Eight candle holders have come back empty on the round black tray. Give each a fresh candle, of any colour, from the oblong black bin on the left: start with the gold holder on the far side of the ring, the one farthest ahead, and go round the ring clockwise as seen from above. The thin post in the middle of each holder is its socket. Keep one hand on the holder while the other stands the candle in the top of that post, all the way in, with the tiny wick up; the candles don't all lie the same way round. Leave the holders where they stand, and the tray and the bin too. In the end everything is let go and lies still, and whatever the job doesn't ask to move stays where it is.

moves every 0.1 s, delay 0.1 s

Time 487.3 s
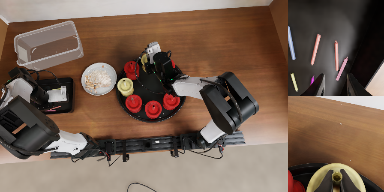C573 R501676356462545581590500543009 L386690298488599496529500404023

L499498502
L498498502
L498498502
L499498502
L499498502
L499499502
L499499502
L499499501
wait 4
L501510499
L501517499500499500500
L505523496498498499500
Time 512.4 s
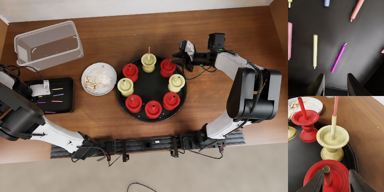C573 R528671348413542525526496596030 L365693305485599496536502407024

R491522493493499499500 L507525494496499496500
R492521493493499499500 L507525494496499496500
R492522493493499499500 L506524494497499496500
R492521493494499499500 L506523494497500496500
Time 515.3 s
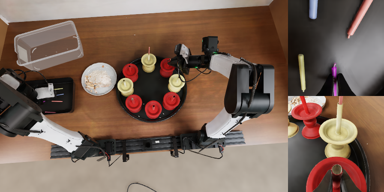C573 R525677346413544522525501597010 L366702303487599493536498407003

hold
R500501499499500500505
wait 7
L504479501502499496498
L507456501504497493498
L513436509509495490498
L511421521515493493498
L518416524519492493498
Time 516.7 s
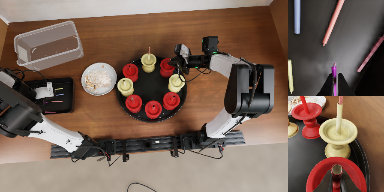C573 R525677346413544522525501597010 L373694301503599489538489408003

L524418525520492491498
L535428526520491489498
L542436527520491488498
L545451526518492489498
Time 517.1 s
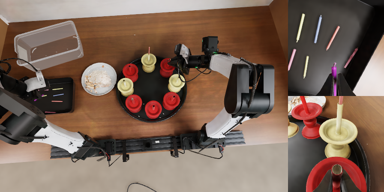C573 R525677346413544522525501597010 L382675304517599500545492411003

L546462526517493491498
L547470522515494491498
L537477514511495492498
L536479514511495492498
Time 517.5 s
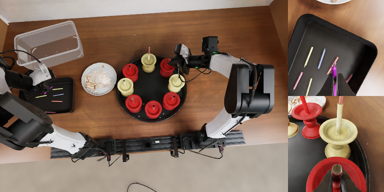C573 R525677346413544522525501597010 L395668310527596512551496414003

L539480514511495492498
L547478515512495491498
L537478513511496493498
L537478513511495492498
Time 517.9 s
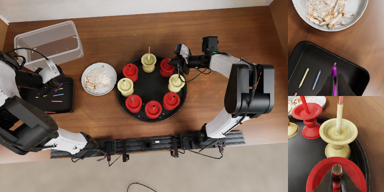C573 R525677346413544522525501597010 L407667313535592518554496416003

L539480514511495491498
L547479514512495489498
L537479511510495491498
L538478510510495490498
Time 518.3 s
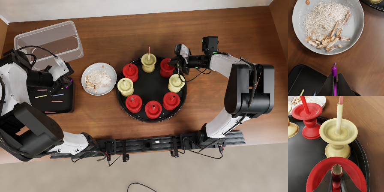C573 R525677346413544522525501597010 L418666317541588525557497418003

L541479512511495489498
L548479512511495488498
L538479508509495490498
L538478507508495489498
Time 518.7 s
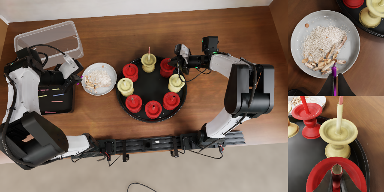C573 R525677346413544522525501597010 L429665320546582533560498420003

L540479509509494488498
L548478510509495486498
L538479505506495488498
L538479504505495487498
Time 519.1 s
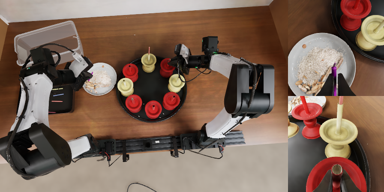C573 R525677346413544522525501597010 L441663324551576541563499423003

L540480506507495487498
L547479506507495486498
L536480502504496488498
L535481502503495487498
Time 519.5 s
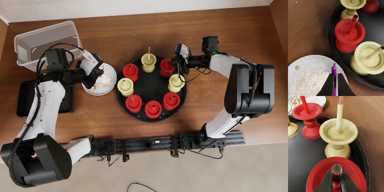C573 R525677346413544522525501597010 L453662328556568548566498425003

L538481505506495487498
L545481504506495486498
L531483501502495489498
L529485502501493490498
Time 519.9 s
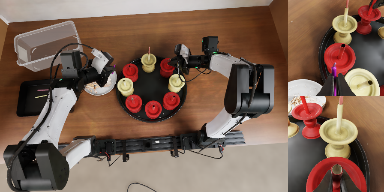C573 R525677346413544522525501597010 L466660331562557553567495426003

L532483507505493490498
L539483507506493489498
L526486504503493491498
L526489505501492491498
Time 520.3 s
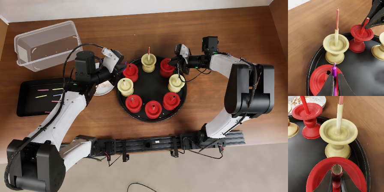C573 R525677346413544522525501597010 L478658333566548558569493428003

L530490509503492490498
L537489510505493489498
L524492508502493492498
L524493508502492492498
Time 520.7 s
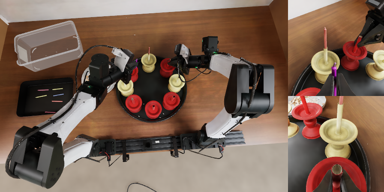C573 R525677346413544522525501597010 L490658336568538562570489430003

L529489511505492491498
L537490511506492489498
L524493509503492492498
L523493511503492492498
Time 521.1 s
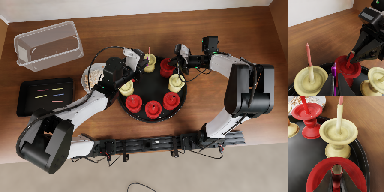C573 R525677346413544522525501597010 L502658338569529566571485432003

L528488514506492491498
L535488514507493490498
L528483514506493491498
L523477517506493492498
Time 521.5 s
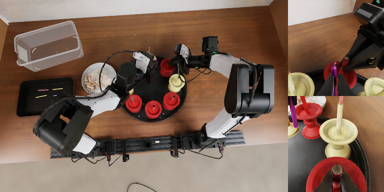C573 R525677346413544522525501597010 L511663340568524569573482434003

L520475517507494493498
L520476516507495493498
L518478514507496494498
L516477513507497494498
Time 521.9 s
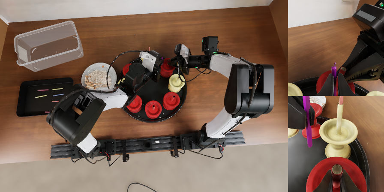C573 R525677346413544522525501597010 L517665343566521572575480437003

L514475511507497495498
L513474510506498495498
L513473510506498495498
L513473510507498495498
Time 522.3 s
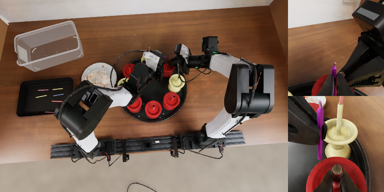C573 R525677346413544522525501597010 L521666345565520573576480438003

L513474509507498495498
L511474508506498495498
L508474507506498495498
L506472507506499495498
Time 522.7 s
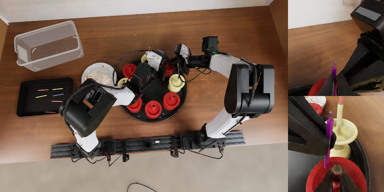C573 R525677346413544522525501597010 L523667346565519574576480438003

L506472506506499496498
L506473506506499496498
L506472506506499496498
L504477504505499497498
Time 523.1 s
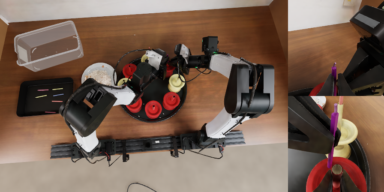C573 R525677346413544522525501597010 L523665347565517574576480438003

L502483502504500498498
L503484500503500498498
L502487499503501498498
L502490498
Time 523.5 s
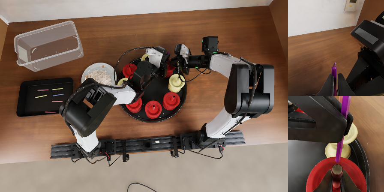C573 R525677346413544522525501597010 L524662348564514576577480439003

L500496499
L499500499
hold
hold
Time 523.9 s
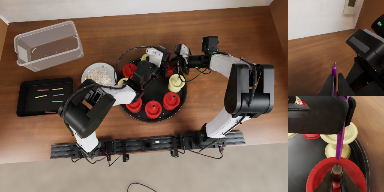C573 R525677346413544522525501597010 L524660348564512576576480439003

hold
L501504498
L503506498499501501498
L503509497
L503511497
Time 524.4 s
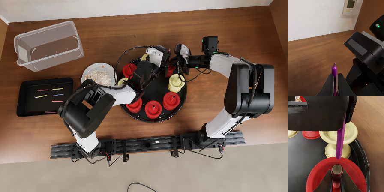C573 R525677346413544522525501597010 L524659348565511576576480438003

L503513498498501502498
L502516499497501503498
L502518499497500503498
L501519499497500503498
L501521499496500504498
L501520500496500504498
L501520500496500504498
L501520500496500504498
L501519500497500503498
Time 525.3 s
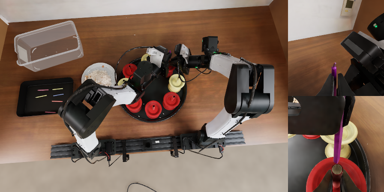C573 R525677346413544522525501597010 L525659347565511575575480437003

L501519500497500503498
L501516500497500503498
L500509499
L500504499
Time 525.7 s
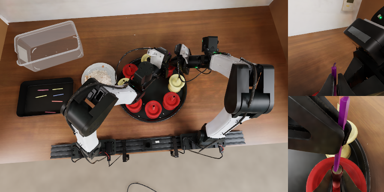C573 R525677346413544522525501597010 L525663348565514575576480438003

L500504500
L500504500
L500504500
L500500500
L500500500
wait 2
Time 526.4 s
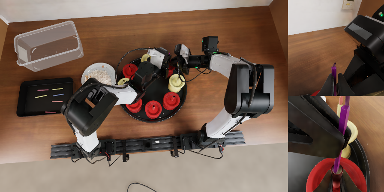C573 R525677346413544522525501597010 L525663348565515575576480438003

hold
L500498500503500502498
L500499500506501504498
L500500501508501506498
L500500501509501507498
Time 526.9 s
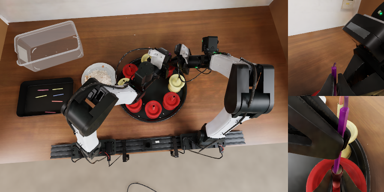C573 R525677346413544522525501597010 L525663347565515574576483437003

L500501501507501505498
L499500501505500503498
L500502500504501504498
L501503499505501505498
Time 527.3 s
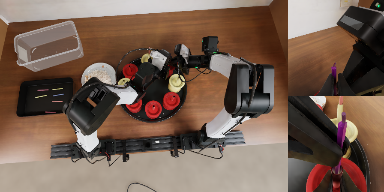C573 R525677346413544522525501597010 L526665347565515574576491435003

L502504499506501506498
L501506499504501505498
L500505500502500503498
L500505501
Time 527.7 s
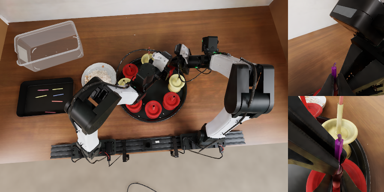C573 R525677346413544522525501597010 L527667347566517574575498434003

L500506501
L500503501
L499502501
L499502501
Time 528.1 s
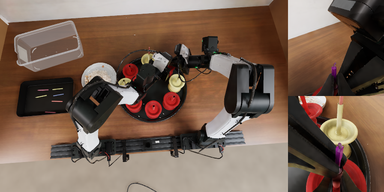C573 R525677346413544522525501597010 L527668347566517573575499434003

L499502501
L499502501
L499502501
L499502501
L499502500
L500500500
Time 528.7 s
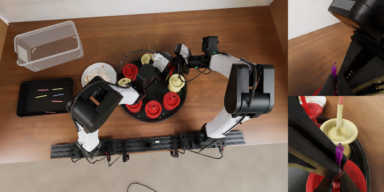C573 R525677346413544522525501597010 L527668347566516574575499434003

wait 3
L500501500500500500514
L500502500500500500511
R500500500500500500508 L491491495498498499507
L482476489496496498500
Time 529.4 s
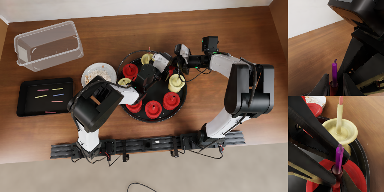C573 R525677346413544522525501597010 L527669347565517574575499434014

L476468486495494497500
R500500500500500500514 L469461488493490492500
L462464491490486490500
R499496501502500501495 L467476494491487491500
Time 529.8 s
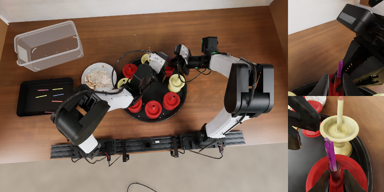C573 R525679346414546521526503597020 L520664342562524575578494438014

R499490501504499502504 L463483496491485490500
R500488500504499502510 L457492495488484491500
R500488501504499502507 L461494496489485492500
R506484499504498502500 L458490499490484490510
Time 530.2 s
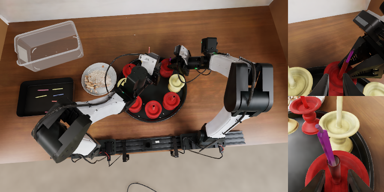C573 R526680346414547521526505596027 L511662338554531578584484448014

R513480498504499502500 L453493498489482490510
R513477501507498502500 L457496498490484491506
R521472507511498502500 L457494498491483490500
R526470508512498502500 L454497496489483490500
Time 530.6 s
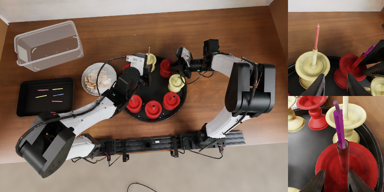C573 R528681342414548517526512596027 L500662336545538581589474463023

R524471510514498502500 L459497497490484491500
R522475504515498501500 L458495497491484490500
R521478497514497501500 L455497495489483491500
R519479498513498501500 L460497496491485492500
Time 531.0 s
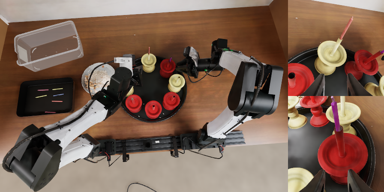C573 R536678340414548518527512596027 L488663333535547581592466480024

R518478494514498501500 L462496495491485490500
R517478487514498501500 L458499493489484490500
R514479488513498501500 L464498494491486491500
R511483484512498501500 L466495494492486490500
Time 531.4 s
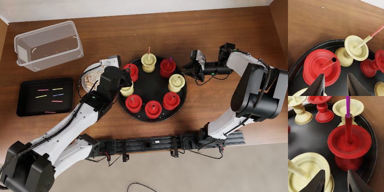C573 R542676336414547518526511596027 L475665331525557579592461500024

R509486479510498501500 L463498493490486490500
R508487482510499501500 L468494496493487490500
R500488483511499501500 L468490497493487490500
R492489481510499501500 L466490495492486490500
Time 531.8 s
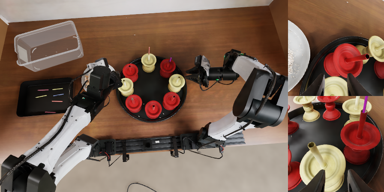C573 R544674328413546519525508596027 L464668327516566573589458519024

R491489484508500501500 L471487498495488490500
R495488494507500501500 L471484500496488490500
R498490501506500502500 L467487498493487490500
R499491503505500502500 L472487499495488491500
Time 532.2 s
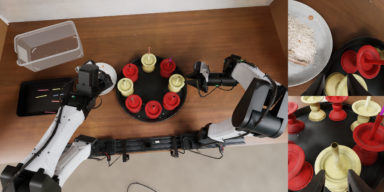C573 R543674323414546520525505597027 L452670323510575565582457537024

R499491503505500502500 L472487499495488491500
R499491503505500502500 L467490497493487491500
R499491503505500502500 L471491499495489492500
R499492503505500502500 L470491499495489492500
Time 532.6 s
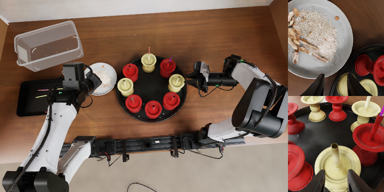C573 R542673323413546520525505597027 L441670320506582557573457554024

R499494502504500501500 L467492496493488492500
R500497502 L471492498494490494500
L470491499495490495500
L466493498493489494500
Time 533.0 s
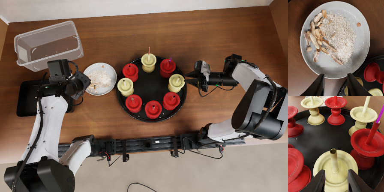C573 R542671324413544522525502597027 L431672317505588547561460568024

L469492499495490495500
L468493498494490496500
L464493496493489495500
L467493498495490496500
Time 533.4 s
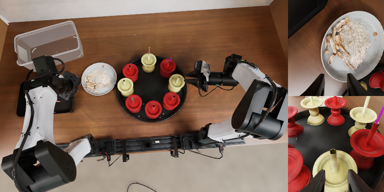C573 R542671324413544522525501597027 L421673315505593535549467580024

L466494498495490497500
L464495495493489496500
L467495497494490497500
L466501496493489497500
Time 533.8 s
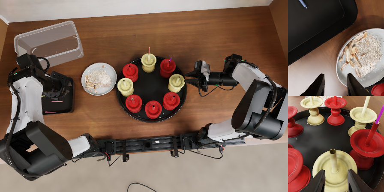C573 R542671324413544522525501597027 L410674312507597524537475589024

L464505495492488497500
L466506494492489498500
L468512494492489499500
L467516494492488499500
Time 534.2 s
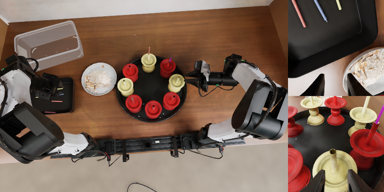C573 R542671324413544522525501597027 L401678311511598515526482595024

L467519492491488499500
L474512493494490500500
L477508495495491501500
L478505496496491502500
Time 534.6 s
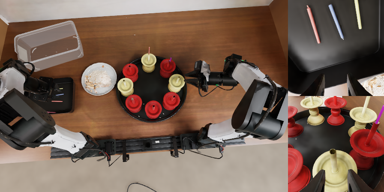C573 R542671324413544522525501597027 L394685309515599507518491598024

L478507496495491501500
L481506495495491501500
L482504495496492501500
L484502495497492502500
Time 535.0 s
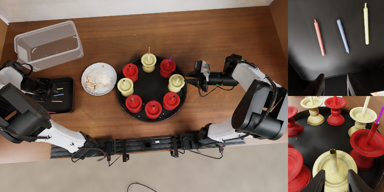C573 R542671324413544522525501597027 L390689308516599502513496599024

L485501495497493502500
L485500496498493502500
L485501496498493502500
L486500496498493502500
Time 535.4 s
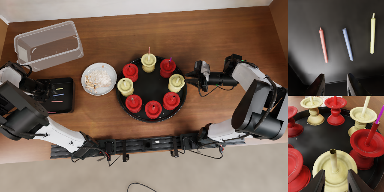C573 R542671324413544522525501597027 L388691307517599500510499600024

L488499497498494502500
L489496497499495502500
L490495497499496502500
L491495497500496502500
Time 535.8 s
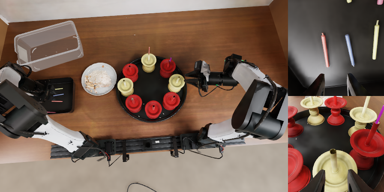C573 R542671324413544522525501597027 L387692307517599499508500600024

L491495497500496502500
L491495497500496502500
L493496498500497502500
L496497499
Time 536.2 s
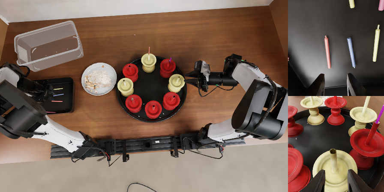C573 R542671324413544522525501597027 L385692307516599499506500600024

L498498499
L499498500
L499498500
L500498500
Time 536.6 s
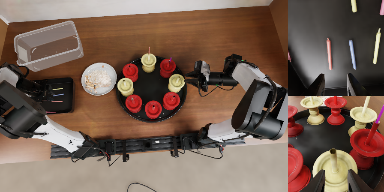C573 R542671324413544522525501597027 L385692306516599499505501600024

L500498500
L500498500
L500498500
L500498500
L500498500
L500498500
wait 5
R493503501 L499509499
R487506502 L498516498
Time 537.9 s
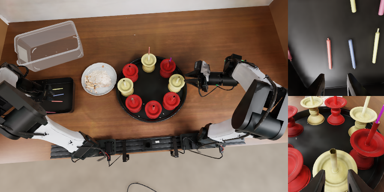C573 R542672324413544522525500597027 L385691306515599499504500600024

R483507500497500501500 L499521496499499499500
R484503499496501502500 L502524493497500498500
R487501500496502502500 L504525492497500497500
R489499500496502502500 L505526492496500497500
